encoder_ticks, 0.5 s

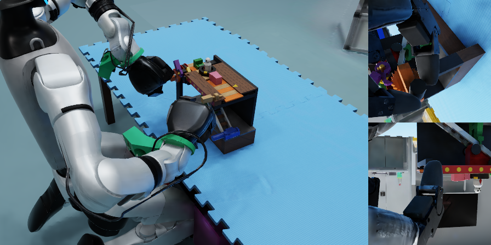R joints 9 -67 32 -15 -43 -4 -54, 256 -145 142, 62 35 -70, 40 62 67, 51, tips 3 55 128, 0 115 121, -42 46 51. L joints -85 48 -104 -22 69 -18 -28, 301 89 145, 80 50 -32, 4 50 87, 18, tips -4 -76 127, -5 -101 122, -46 -48 60. Camera -94 -681 655, 41 67 -62, 85 -53 0
2150,1281,2412,1878,1555,1999,1435,51,3,55,128,0,115,121,-42,46,51,1077,2596,868,1794,2836,1845,1733,18,-4,-76,127,-5,-101,122,-46,-48,60

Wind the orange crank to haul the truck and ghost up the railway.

2150,1281,2412,1878,1555,1999,1435,57,3,55,128,0,114,121,-42,46,51,1070,2582,883,1738,2799,1856,1660,30,-5,-74,127,-5,-102,122,-46,-48,60
